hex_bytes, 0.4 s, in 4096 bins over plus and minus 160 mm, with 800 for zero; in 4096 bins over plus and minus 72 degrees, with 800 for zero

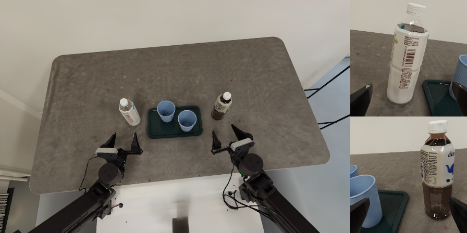R 188 723 237, -35 16 92, 93 14 33, 88. L -218 733 219, 9 16 98, 98 -20 -5, 88. Camera 867, -1 92 38, 100 1 0

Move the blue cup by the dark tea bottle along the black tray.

7566C488E87D7C67A60007429D391078B7F0879000
